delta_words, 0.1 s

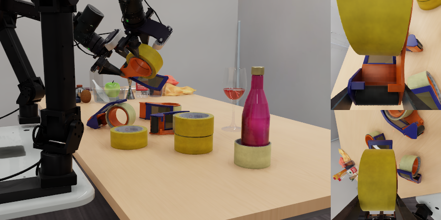R -72 25 1109, 11 73 67, -48 63 -61, 43. L -124 83 1211, 81 59 0, -46 63 -62, 60. Camera 288, 0 18 98, 100 0 0

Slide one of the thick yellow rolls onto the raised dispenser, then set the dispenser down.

R left 3 down 3 near 3 tipnear 1 close 43 L left 2 down 3 near 3 cw 1 tipleft 1 close 41
